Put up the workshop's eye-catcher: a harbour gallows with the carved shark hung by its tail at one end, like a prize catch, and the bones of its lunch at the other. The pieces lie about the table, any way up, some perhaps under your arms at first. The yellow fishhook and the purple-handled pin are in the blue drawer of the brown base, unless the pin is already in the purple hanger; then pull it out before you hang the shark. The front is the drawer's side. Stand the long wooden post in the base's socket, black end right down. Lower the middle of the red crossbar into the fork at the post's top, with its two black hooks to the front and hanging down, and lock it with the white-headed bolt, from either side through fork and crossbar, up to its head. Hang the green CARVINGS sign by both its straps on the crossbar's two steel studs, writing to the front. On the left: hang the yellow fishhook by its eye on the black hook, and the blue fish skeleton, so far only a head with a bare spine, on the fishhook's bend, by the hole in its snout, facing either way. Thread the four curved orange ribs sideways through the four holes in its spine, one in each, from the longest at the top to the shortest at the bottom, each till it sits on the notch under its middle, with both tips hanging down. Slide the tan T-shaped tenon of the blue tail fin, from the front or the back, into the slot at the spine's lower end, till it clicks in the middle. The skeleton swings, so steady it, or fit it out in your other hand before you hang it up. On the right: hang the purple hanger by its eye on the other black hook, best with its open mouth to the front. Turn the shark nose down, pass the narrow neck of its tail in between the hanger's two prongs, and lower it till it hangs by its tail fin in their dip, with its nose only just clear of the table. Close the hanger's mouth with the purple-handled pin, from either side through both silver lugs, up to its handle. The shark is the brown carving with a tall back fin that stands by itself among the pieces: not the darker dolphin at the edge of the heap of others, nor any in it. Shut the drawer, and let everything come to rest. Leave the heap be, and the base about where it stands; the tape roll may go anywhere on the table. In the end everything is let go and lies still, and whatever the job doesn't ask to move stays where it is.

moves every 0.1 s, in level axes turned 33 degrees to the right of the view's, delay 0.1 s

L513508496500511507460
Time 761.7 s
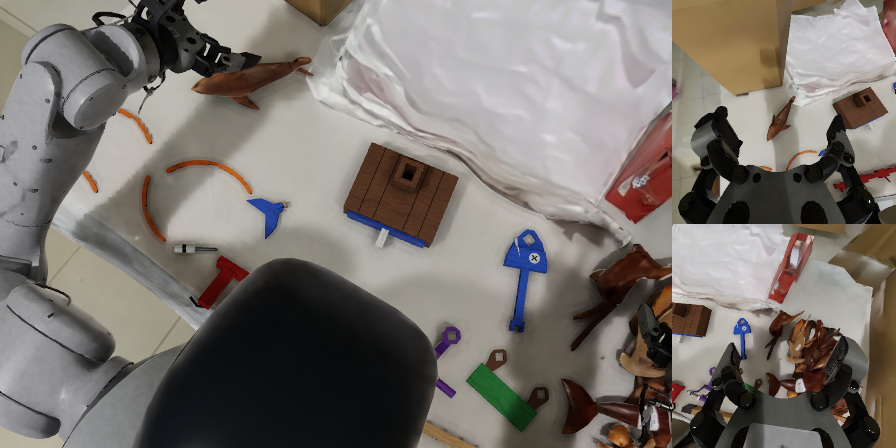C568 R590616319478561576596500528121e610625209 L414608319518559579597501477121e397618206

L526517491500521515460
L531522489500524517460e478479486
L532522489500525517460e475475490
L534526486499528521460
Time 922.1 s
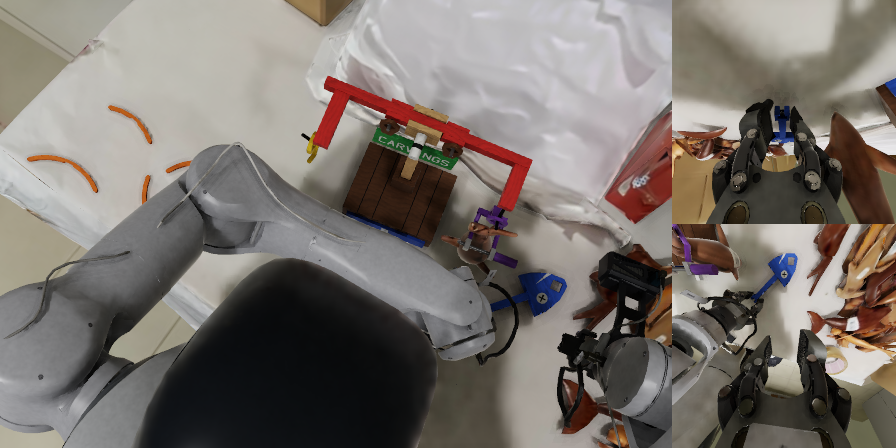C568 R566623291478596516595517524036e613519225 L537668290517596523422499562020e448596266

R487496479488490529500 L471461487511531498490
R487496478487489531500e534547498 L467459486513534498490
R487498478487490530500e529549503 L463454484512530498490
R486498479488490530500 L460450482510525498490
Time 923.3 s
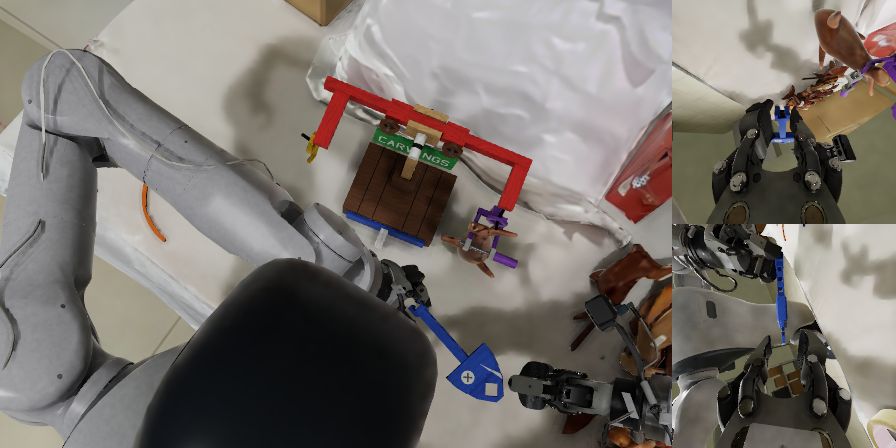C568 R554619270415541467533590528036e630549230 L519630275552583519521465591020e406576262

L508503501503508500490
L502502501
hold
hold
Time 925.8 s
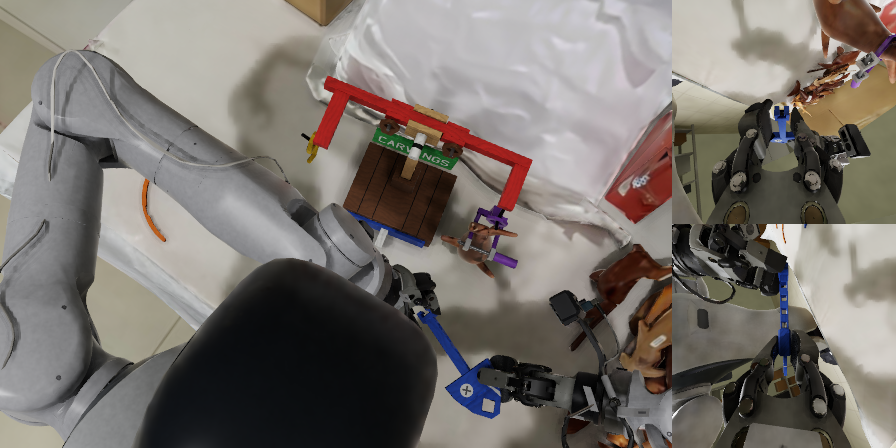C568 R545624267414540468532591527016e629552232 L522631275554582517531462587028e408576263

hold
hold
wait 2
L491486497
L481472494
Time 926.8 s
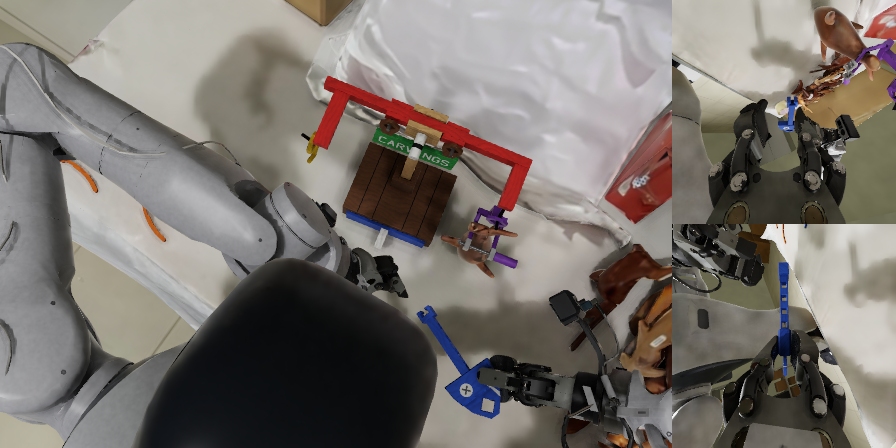C568 R545624267414540469532591527016e629552232 L507625271554583517533461586033e395572253

L449539491500507509500
L446541494500509511500e476506463
L444541501501511515500e483504472
L444540505501512517500
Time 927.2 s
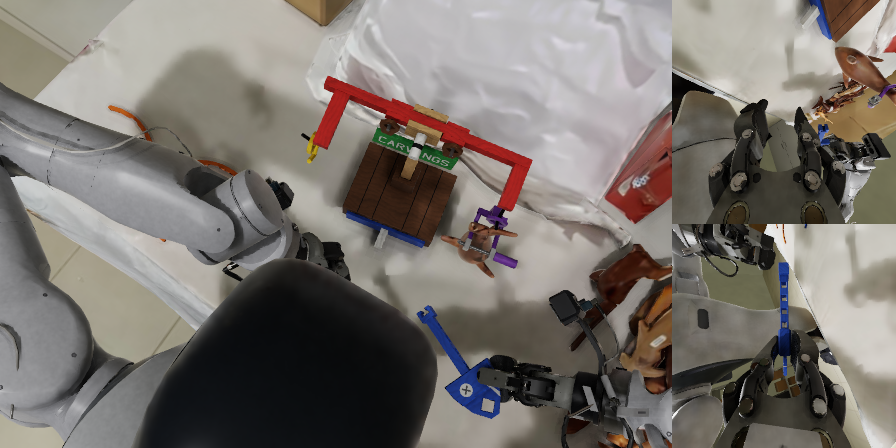C568 R545624267414540469532591527016e629552232 L486639268543589512549465580033e383573239

L446538510502514518500
L447538512502515520500
L455532511501512517500
Re502505498 L463525509501511514500
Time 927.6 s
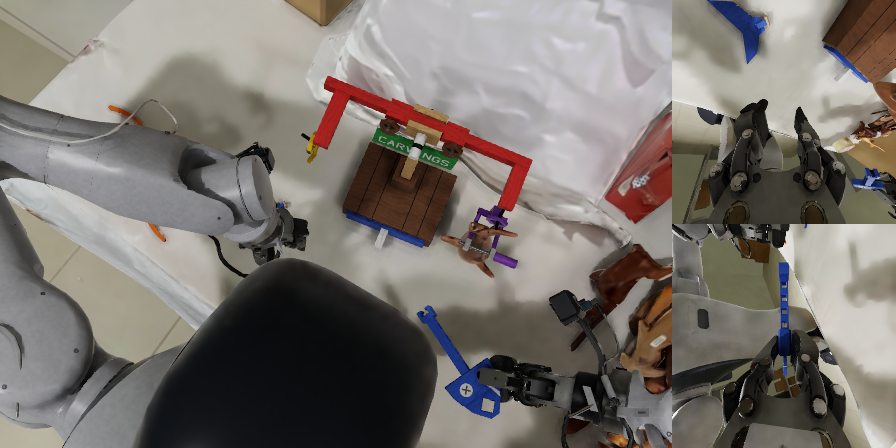C568 R545624267414540469532591527016e629552232 L464655272521597509572479566033e382572236

Re502505497 L468520509502510512500
L472517507501508511500
R501501498 L485509503500504506500e505489508
R501501498 L495502501
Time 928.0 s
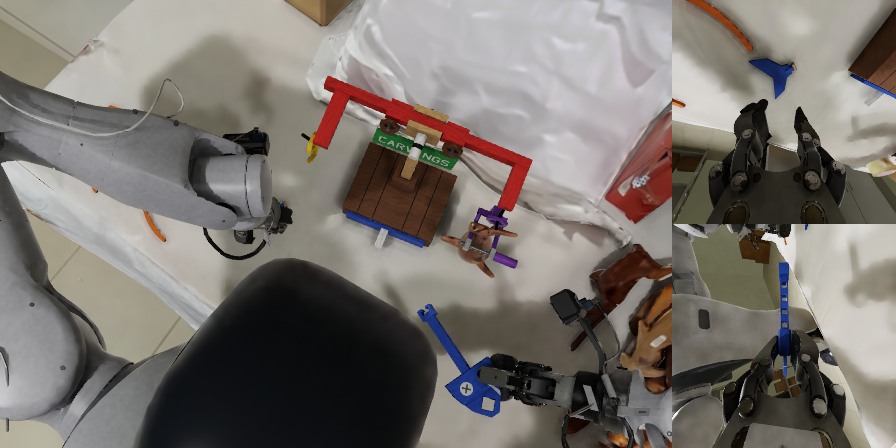C568 R545624267414540469532591528016e630553232 L453663275506599509582490556033e384565240

hold
hold
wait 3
L501508501
L501516501
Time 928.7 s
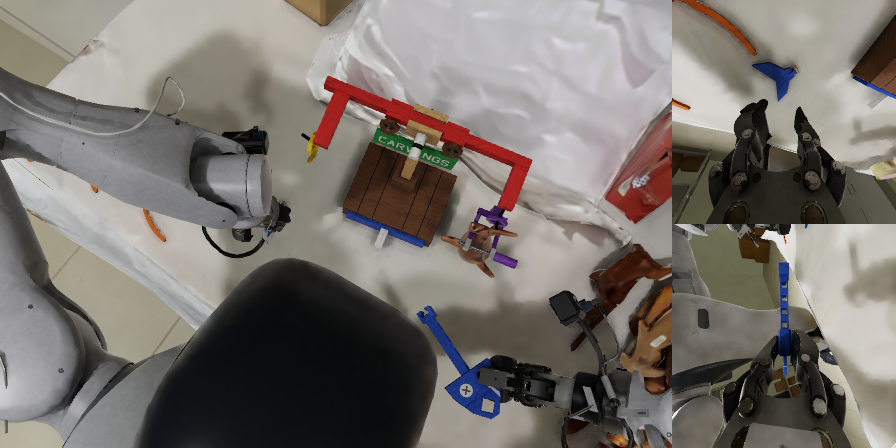C568 R545624267414540469532591527016e630553231 L452663276506599509583490555033e384564242

L500522499499499500500
L501524499e512499516
L500520500e513494517
L498514500
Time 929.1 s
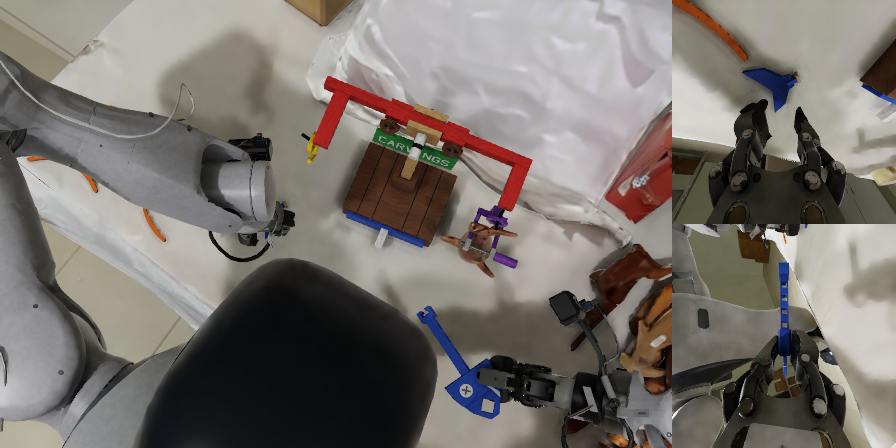C568 R545624267414540469532591527016e630553231 L453672276507599509582490556033e387565245

L499509501
L500507500
L499504500500499500467e506494507
L499502499500499500467e505493506
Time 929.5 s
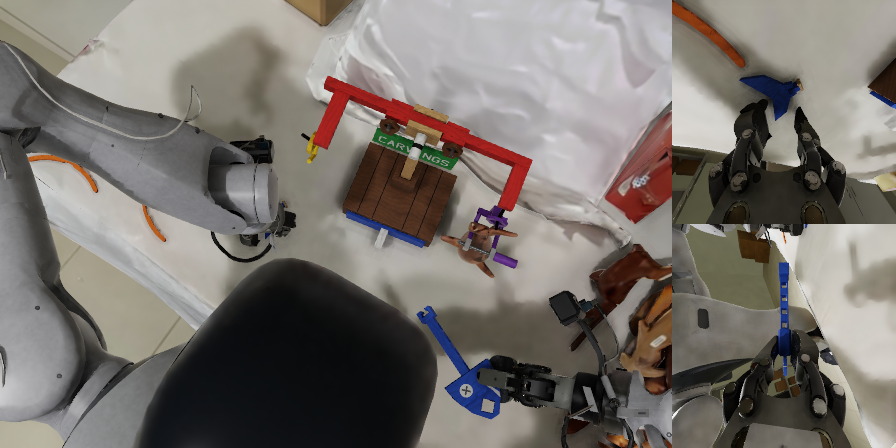C568 R545624267414540469532591527016e630553231 L453675277506599509582490556027e389565248

L498501500500500501480
L500500500500500501484
L500500500500500500484
L500500500500501500484
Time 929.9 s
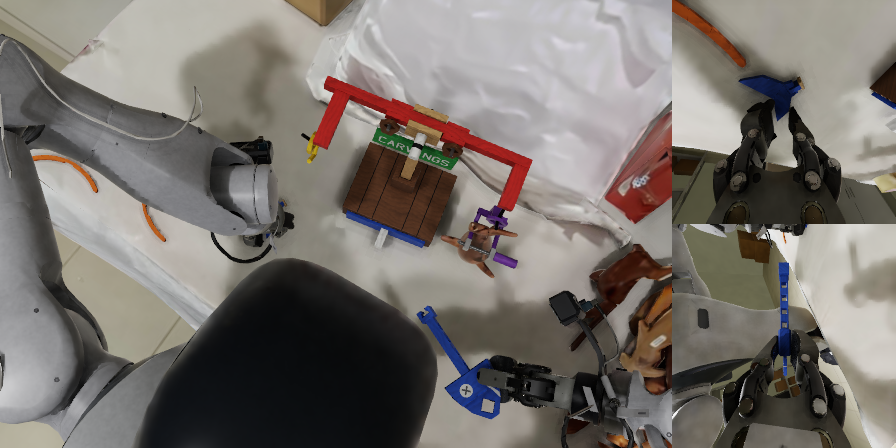C568 R545624267414540469532591527016e630553231 L453675277506599509582490557016e391563250

hold
hold
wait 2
R484493496495501494490 L500486498501503498490
R467486491491501488490 L500472497502505496490
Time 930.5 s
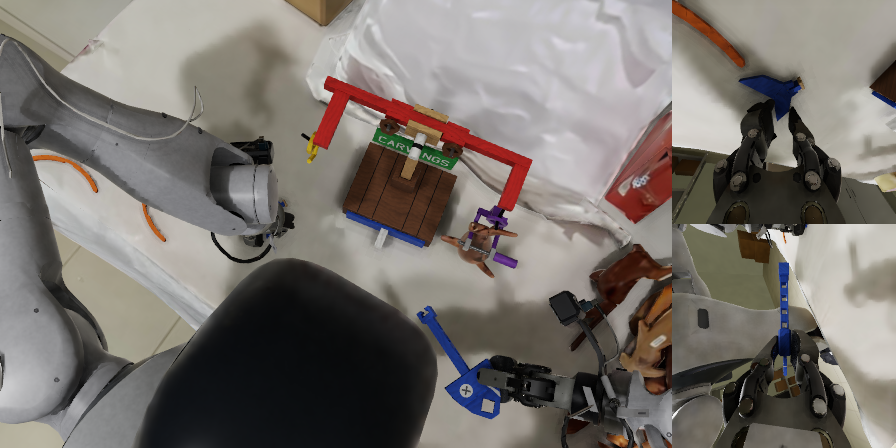C568 R544624267415541469534590525016e629551232 L453674277506599509583490555016e389562248

R452476485488500484490 L501469495506515487490
R446474483486500480490e471465526 L502472492510525479490e468484446
R439478484485498478490e456466539 L498475486511529476490e468492434
R433482488484498479490 L498475484511531476490
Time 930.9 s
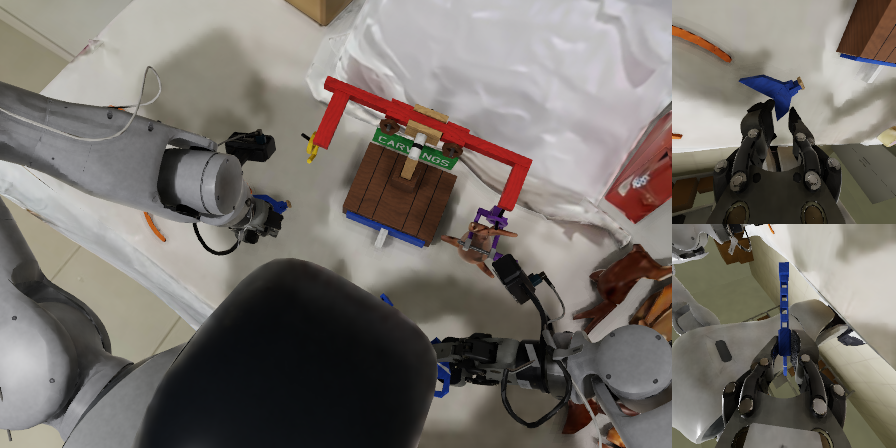C568 R524615262425554462557582505016e619540241 L454663274531594514589466530016e381557233

R431496495484496479490 L497477485511531476490
R431506504484496480490 L495479489511528477490
R441514509486497484490e429516546 L495480491511527477490
R451518512490497489490e442528536 L496480490511527477490
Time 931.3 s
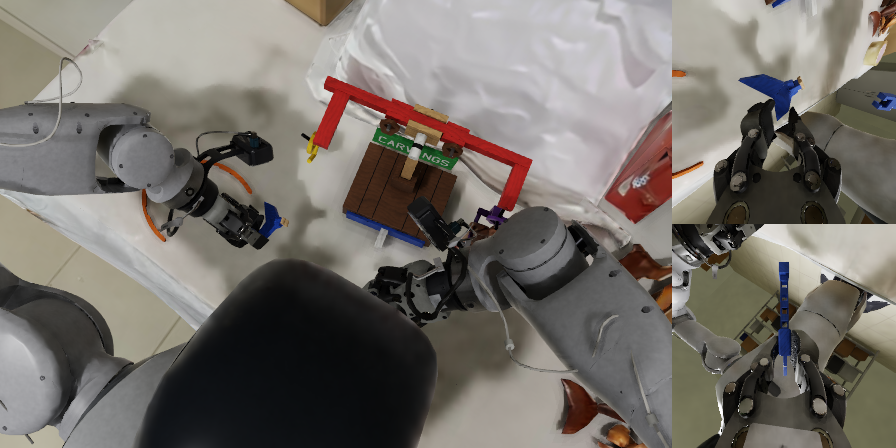C568 R498613262444562446579561488016e591533260 L456652268568573504572434480016e374560215

R461517512491498493490 L498486490509524481490e503501516
R467516511493498495490 L502491491508522484490e506501525
R481510507496499497490 L509499492505514490490
R492504501 L514508495502506496490
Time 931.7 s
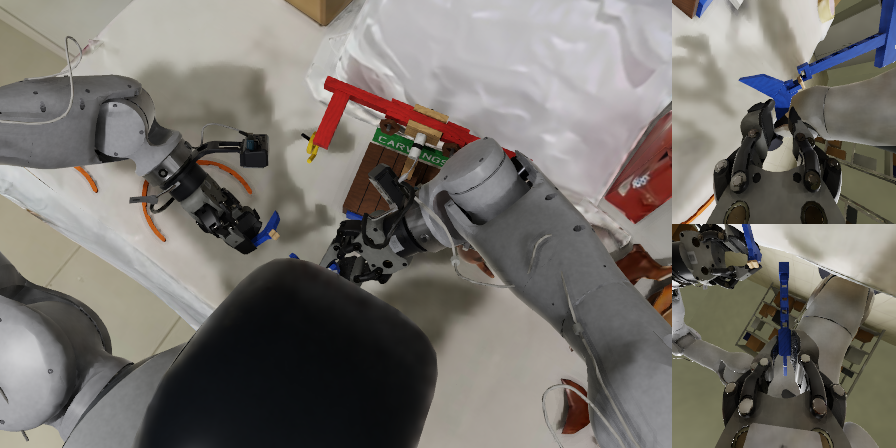C568 R484619267452561437585550484016e573541270 L457646263584552486540423450016e375560220

R498500500 L511505496500502498490
L504502498
hold
hold
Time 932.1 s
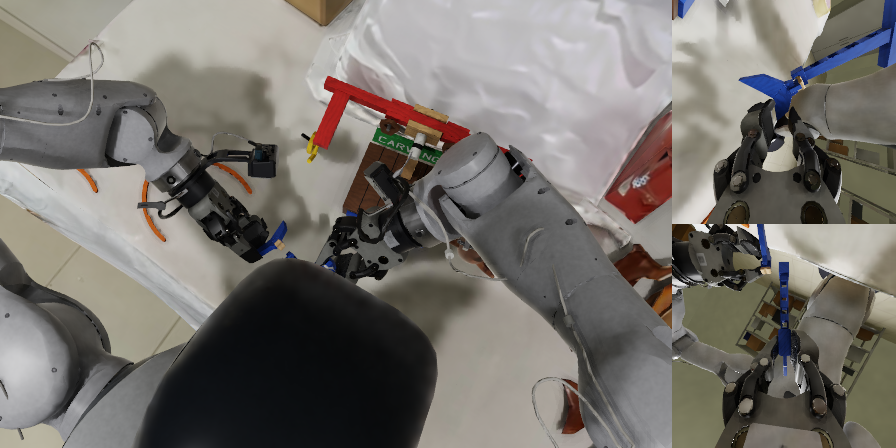C568 R483620267452561437585550484016e571542270 L460648262585550484536422448016e376561225

hold
L502501499500501499490
L502503498500502499490
L503505497501503499490
L504506496501502498490
L504505497
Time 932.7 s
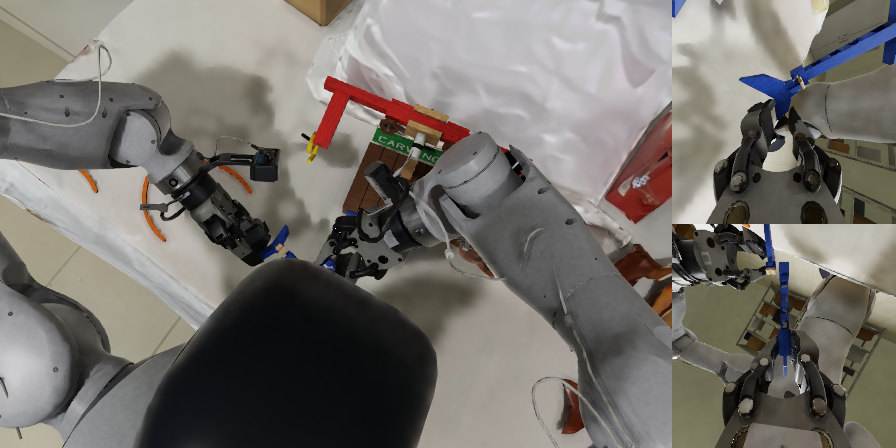C568 R483620267452561437585550483016e571542271 L461649261585549482533422447016e377561227

L504504498
L506503499
L507504498
L507503498
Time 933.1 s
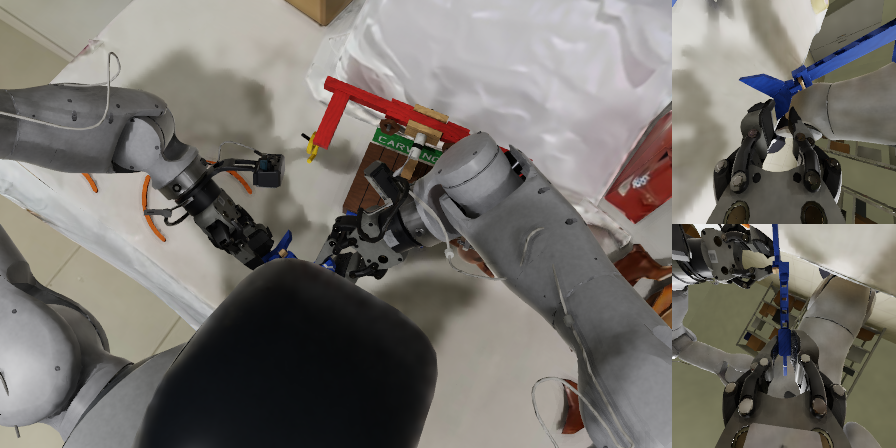C568 R483620267452561437585550483016e571542271 L463651261586548482533422447016e378562229

L506502498e500506500
L505502498e499507498
L505501498
L503500499
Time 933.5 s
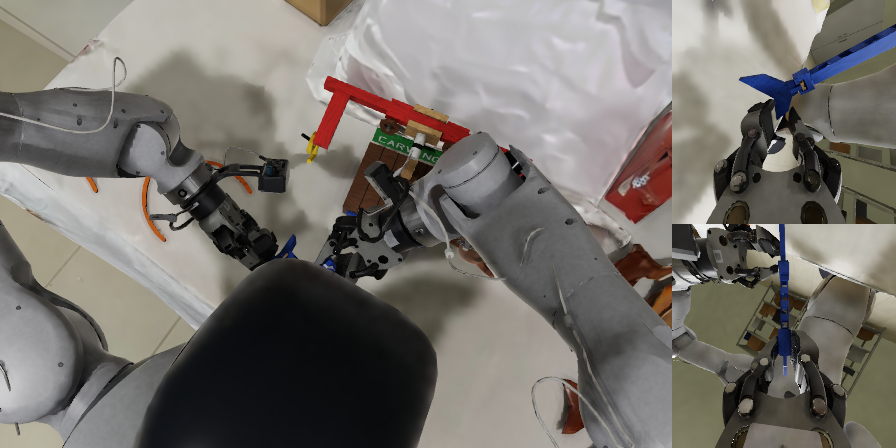C568 R483620267452561437585550483016e571542271 L465652260585549482533422447016e378563229

hold
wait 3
L501499499500501500516
L501499499500501500516
L501500500500500500513
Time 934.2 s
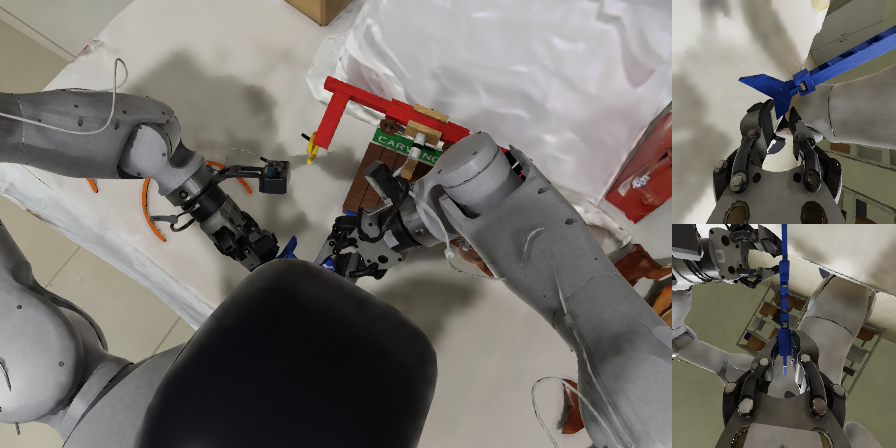C568 R483620267452561437585550483016e571542271 L465652260585548481533422447023e378564229

L500500500
hold
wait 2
L491495502
L482491504
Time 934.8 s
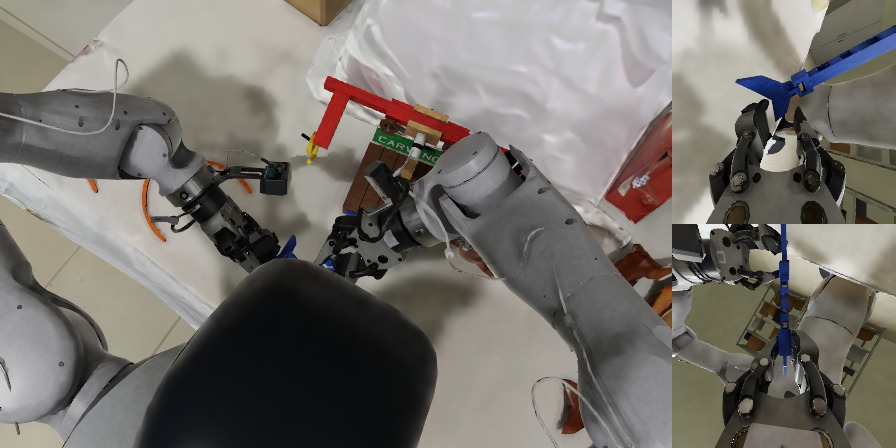C568 R483620267452561437585550483016e571542271 L465652260585548481532422447030e378563229

L463493511504503506488
L448499516508507513488
L443504521511509517493
L443508520512510519500e496501488
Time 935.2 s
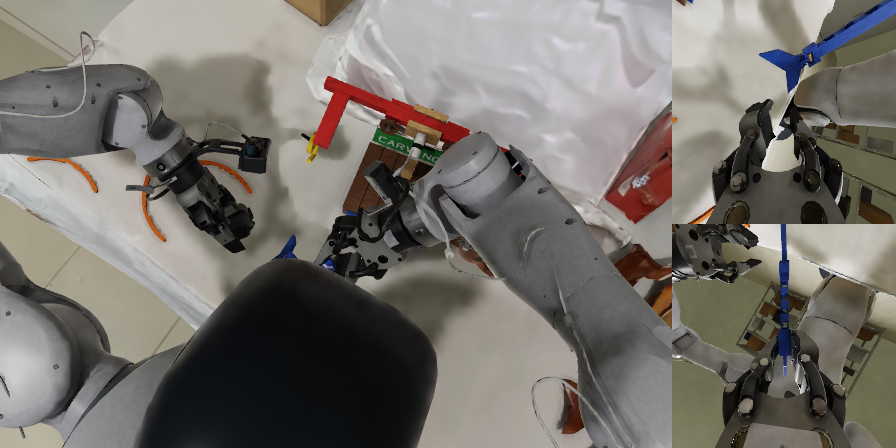C568 R483620267452561437585550483016e571542271 L449650263577560478537430439020e376561223

L440510521513511519500e497503488
L438510520513511519500
L436511519512511520500
L435510519511511519500
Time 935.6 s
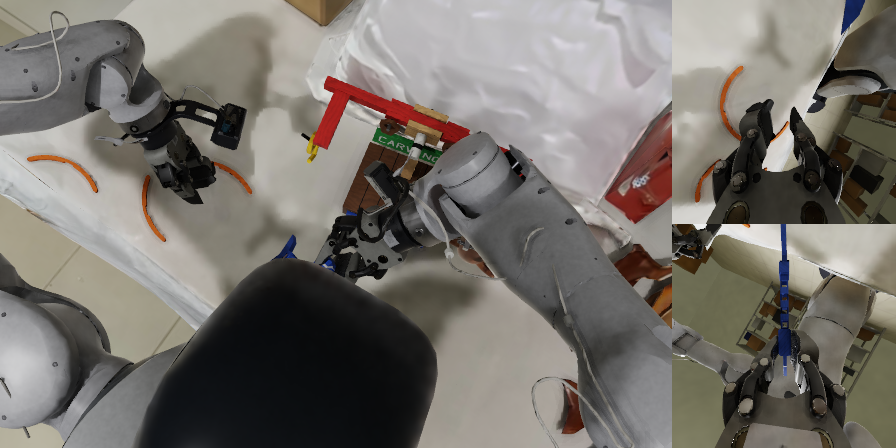C568 R483620267452561437585550483016e571542271 L423655271552583479541454421020e375561219

L435509518511510518500
L435509516511509517500
L436509515510509516500
L437509514509509515500
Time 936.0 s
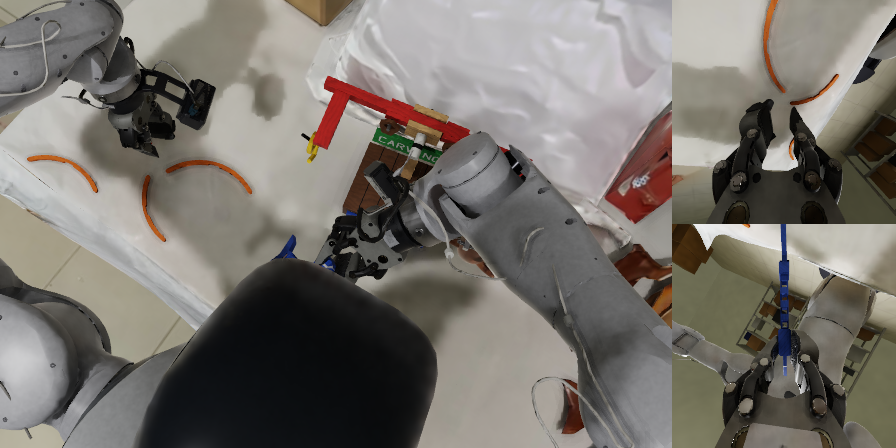C568 R483620267452561437585550483016e571542271 L397660278526596488537479409020e374560217

L439506512508508515500
L450505509506506513500
L464505507505505509500
L470504506504504507500
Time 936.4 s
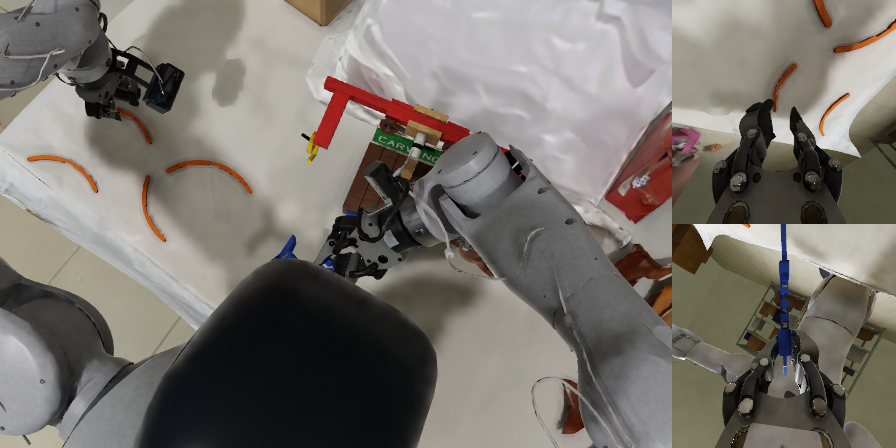C568 R483620267452561437585550483016e571542271 L375663283505600497528496404020e375557218

L483503502502501504500
L494501500
hold
hold
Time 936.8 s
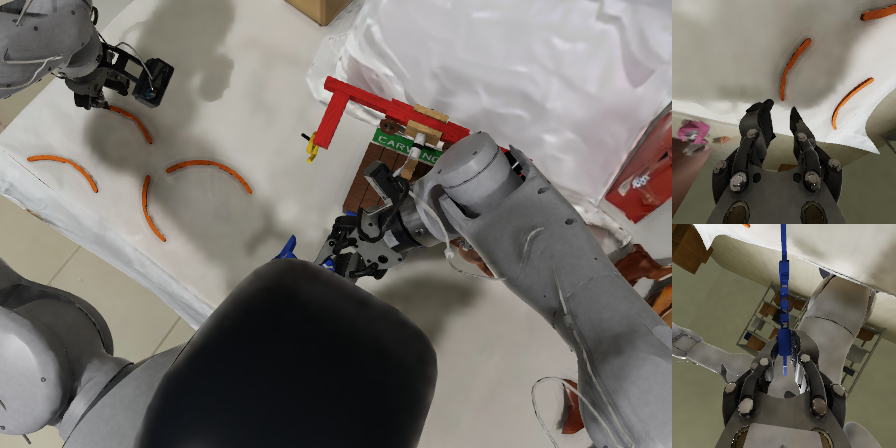C568 R483620267452561437585550483016e571542271 L369663284500600500526500403020e375558218

L499512499
L498523499500499500500
L498527497
L498526497
L498518497
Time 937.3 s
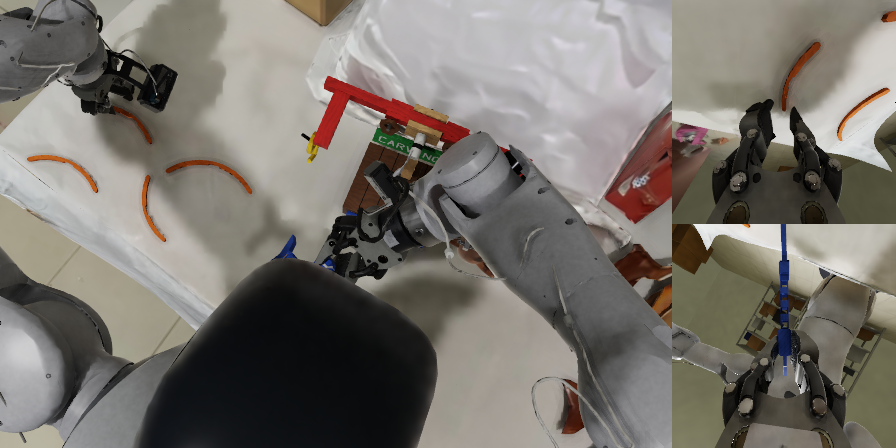C568 R483620267452561437585550483016e571542271 L369672285501600501527501404020e376559222

L498511496499499500500
L498505499499499500480
L499502499499500500480e503496506
L500501500500500500492e502496504
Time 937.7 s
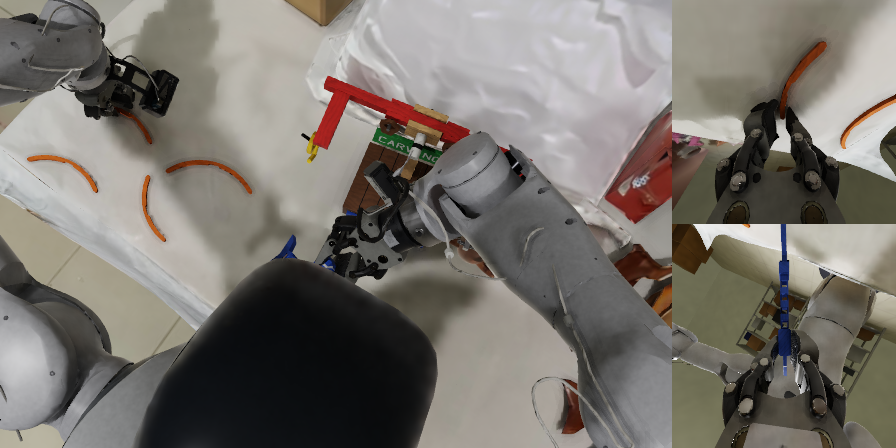C568 R483620267452561437585550483016e571542271 L369676284501600500528499404006e377559226

hold
hold
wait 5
L503487500500501499496
L506474500500502498496
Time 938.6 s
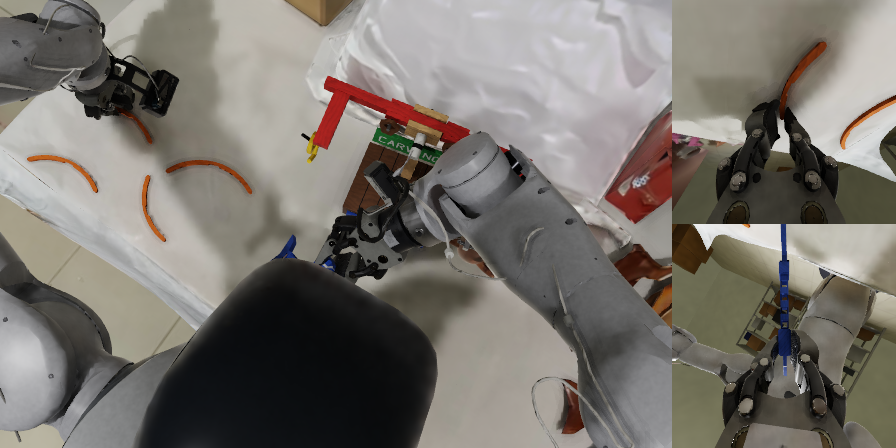C568 R483620267452561437585550483016e571542271 L369675284501600499527499404004e377558226

L531472505503507490496
L554476507506513483496
L567479507506516479496
L569480507506516478496
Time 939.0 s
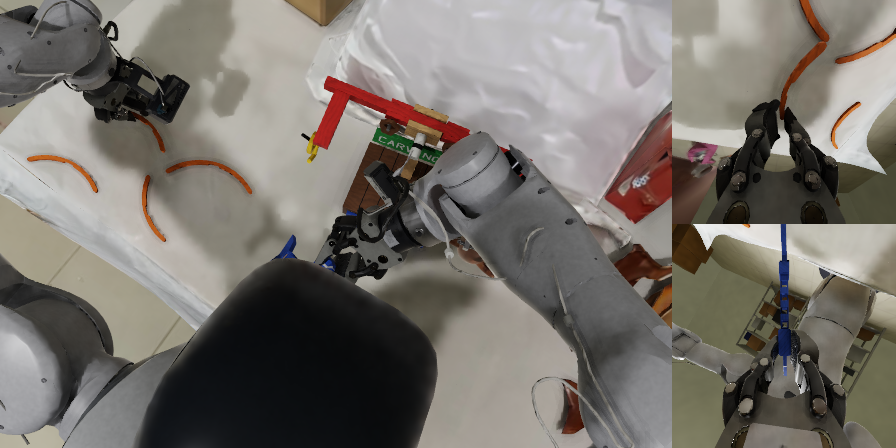C568 R483620267452561437585550483016e571542271 L384665285518598502514500401004e375557219

L569480506506517478496
L569481505506517479496
L569482504505518479496
L569482503504518479496
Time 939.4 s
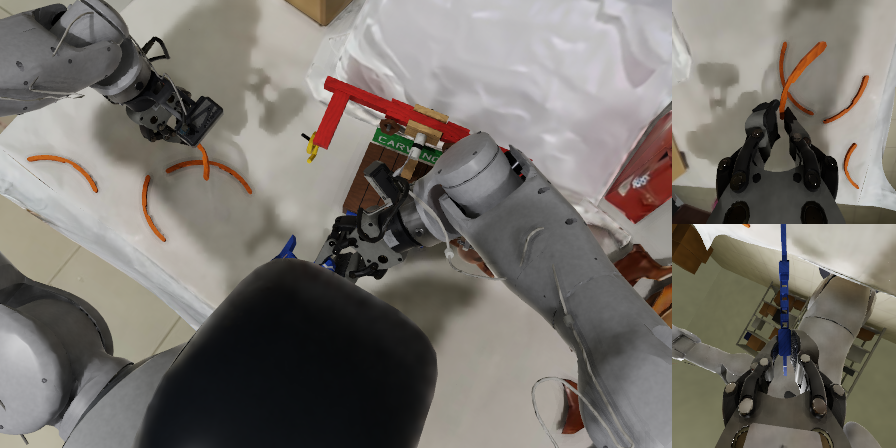C568 R483620267452561437585550483016e571542271 L414657288550587503490509401004e376557222

L568483503504517479496
L568483503505518479496
L566484503505518480496
L566484503504517480496
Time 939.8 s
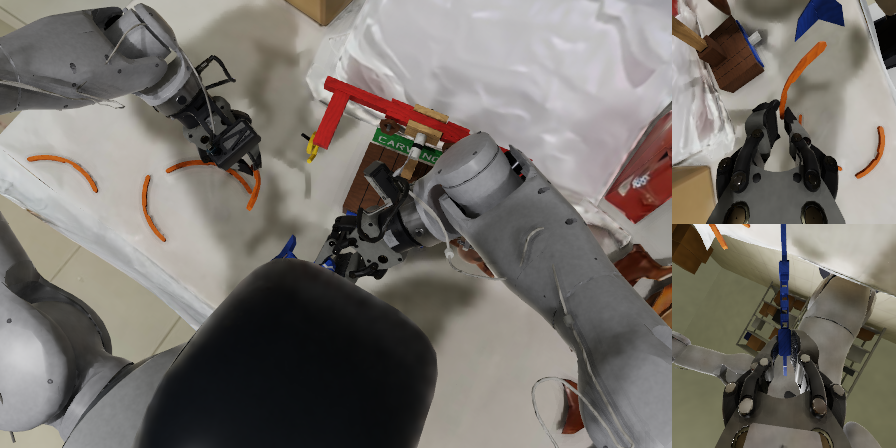C568 R483620267452561437585550483016e571542271 L443649289574566493470524408004e381557234

L555491500504513485496
L544497498504510489496e512516519
L531501496504507494496e506513510
L522504496504504497496
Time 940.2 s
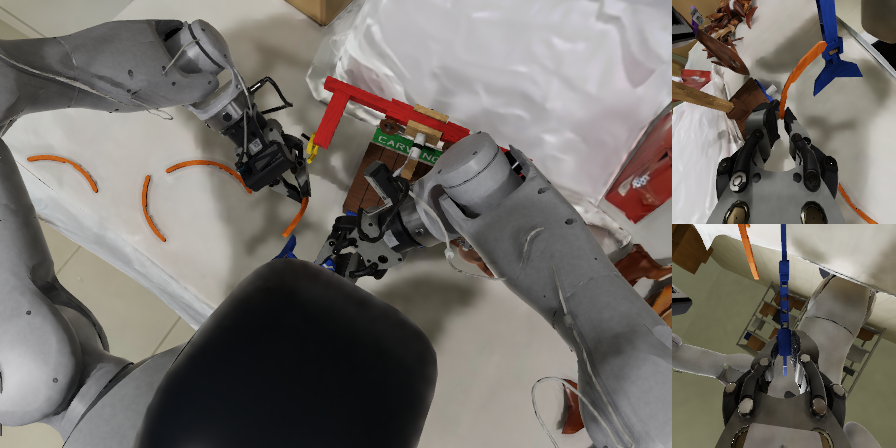C568 R483620267452561437585550483016e571542271 L464645289584551482460537416004e387560245

L511503496
L504501497
hold
hold
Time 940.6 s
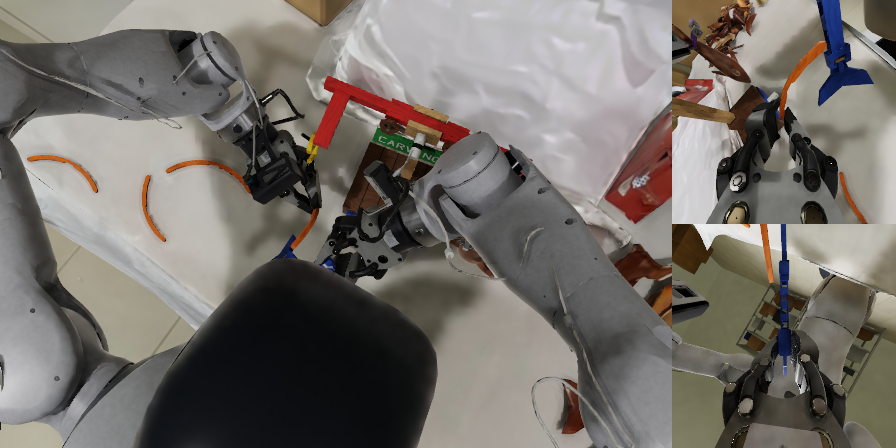C568 R483620267452561437585550483016e571542271 L468646288585550482459540418004e388562247

hold
L505502499501501500496
L509504498
L510505496501502500496
L509504497
L506500496504503499496
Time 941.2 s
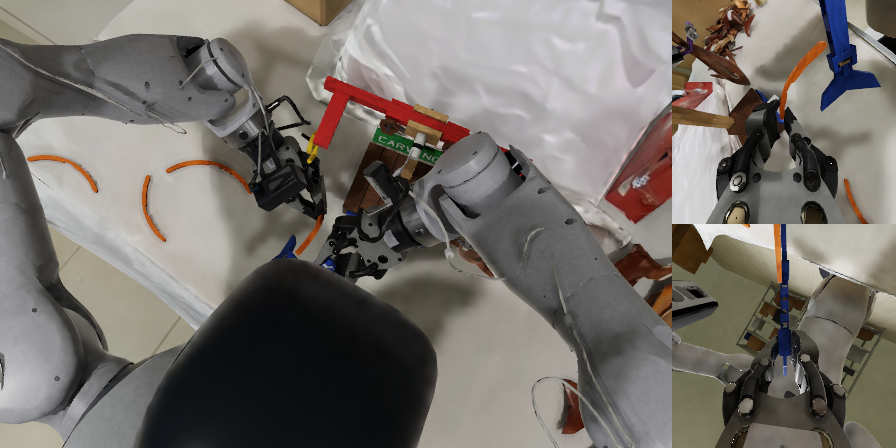C568 R483620267452561437585550483016e571542271 L471648288584551481457541419004e389563248

L504496495507504498496
L502495496506504499496
L501495497505503499496
L501496498503502499496
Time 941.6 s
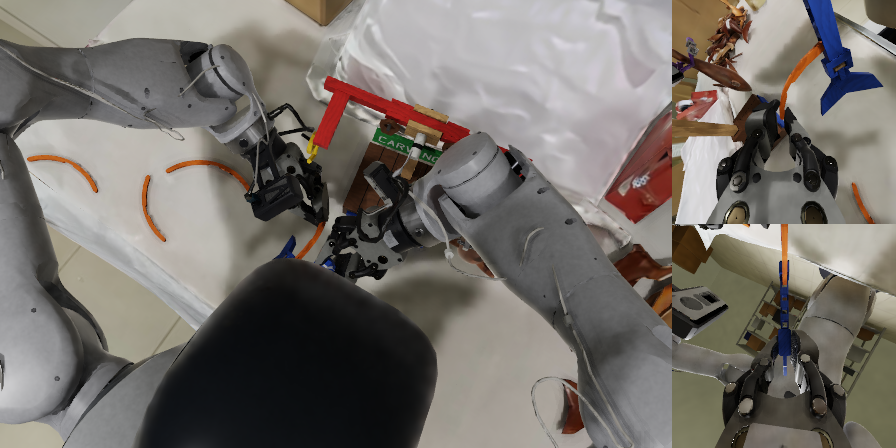C568 R483620267452561437585550483016e571542271 L473647286584551481454548425004e389562247

hold
hold
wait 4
L501496496506503499496
L502492492512506498496
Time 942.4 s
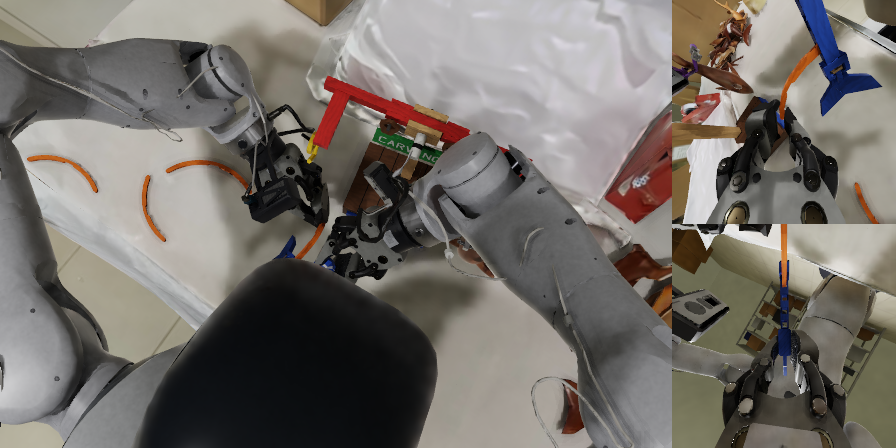C568 R483620267452561437585550483016e571542271 L473646285584551481453551428004e388562246

L503489488517509497496
L503488485520511496496
L503489484518511496496
L502491485516509497496
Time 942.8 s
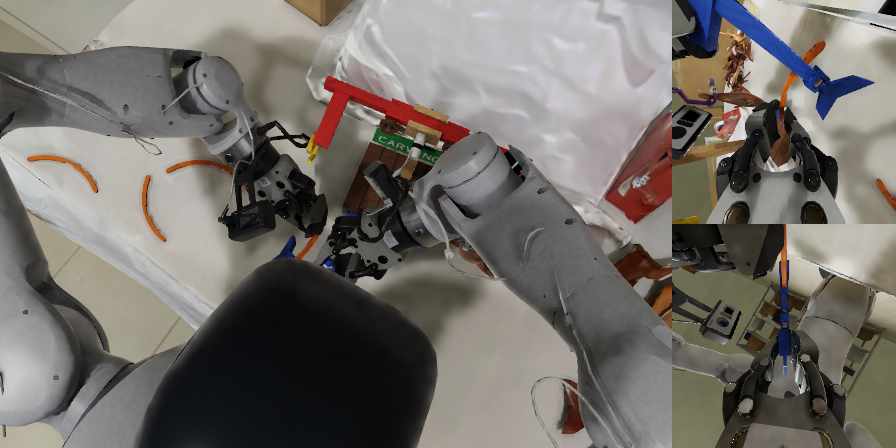C568 R483620267452561437585550483016e571542271 L474642280584551482447569451004e384560241

L501494488513507497496
L500495490511506497496
L500498494505503499496
hold
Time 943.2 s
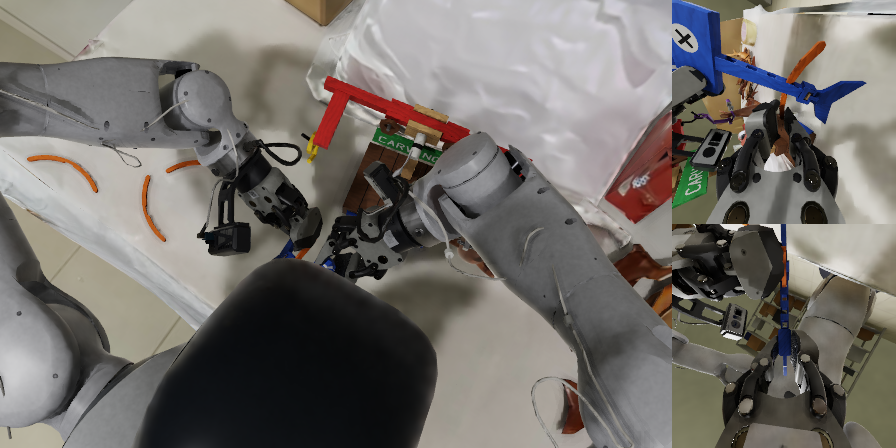C568 R483620267452561437585550483016e571542271 L475639275584551482446578470004e382559237

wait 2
L499502500
L498503501
L498504501
L498504501
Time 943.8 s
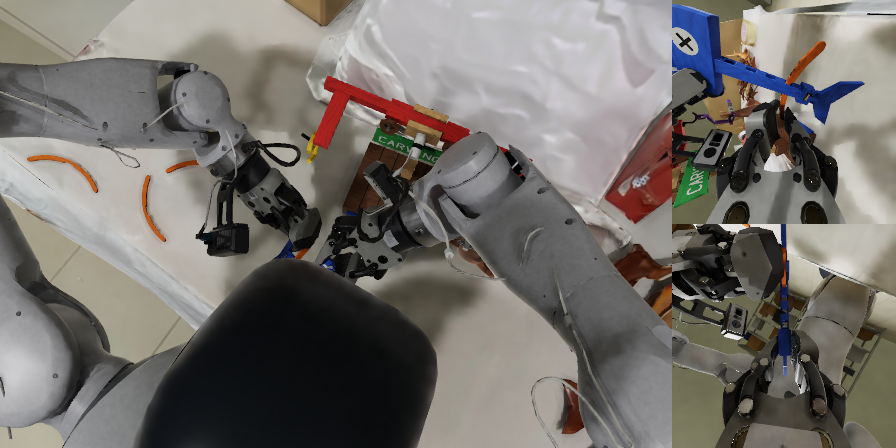C568 R483620267452561437585550483016e571542271 L474639275584551482446578470004e382559236

L499503500
hold
L500501500500500500514
L500501500500500500511
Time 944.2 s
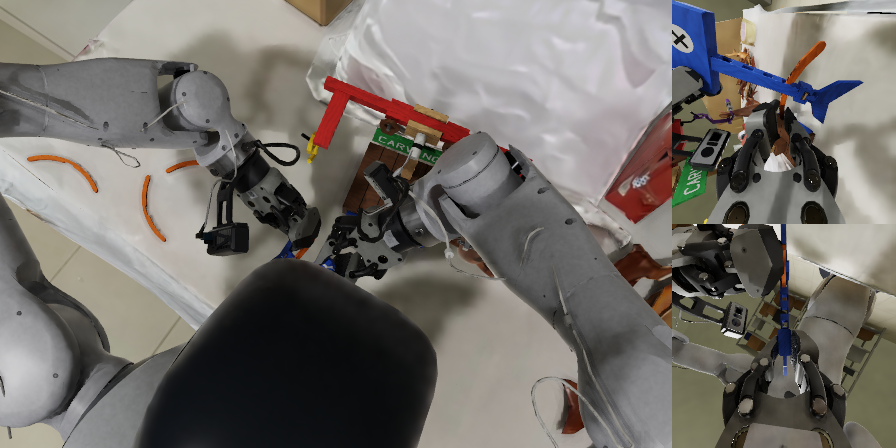C568 R483620267452561437585550483016e571542271 L474640275584551482446578470005e382559237

L500501500500500500508
hold
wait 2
L491495502
L483490503
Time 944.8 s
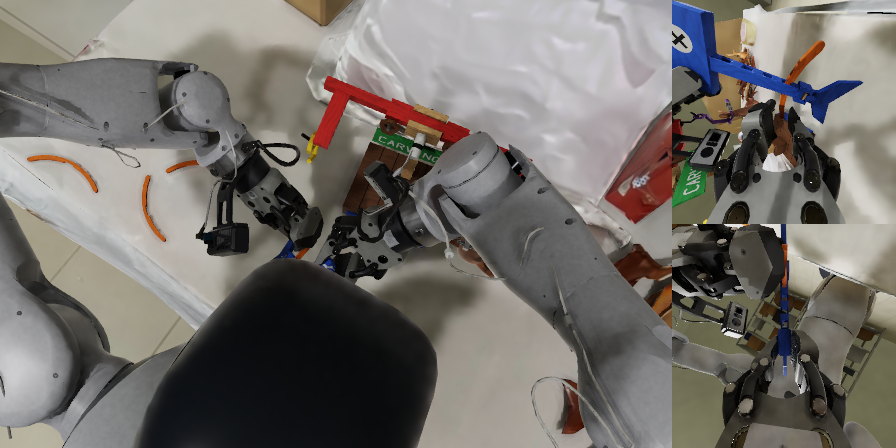C568 R483620267452561437585550483016e571542271 L474640275584551482446578470014e381559235

L462497502501497509500
L445506497501495517500
L441512492502494521500
L442518490503494524500
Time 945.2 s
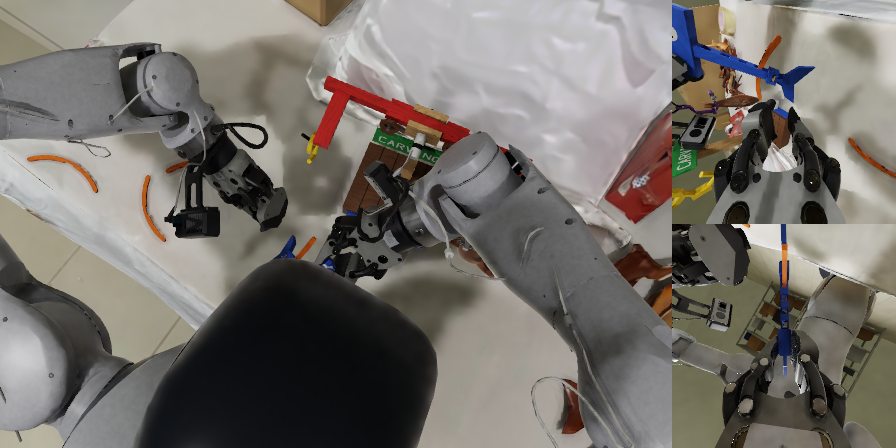C568 R483620267452561437585550483016e571542271 L456642274574566486434568468014e377558225

L440522487503494526500
L437523486503493528500
L439522486503493527500
L441522487503494526500
